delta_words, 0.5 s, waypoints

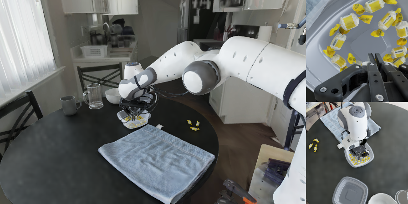R -127 542 1003, -6 98 17, -99 -7 9, 7. Camera 562, -1 40 92, 100 2 0

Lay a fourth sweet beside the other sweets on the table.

R right 8 up 84 near 12 tipnear 1 tipright 1 close 7
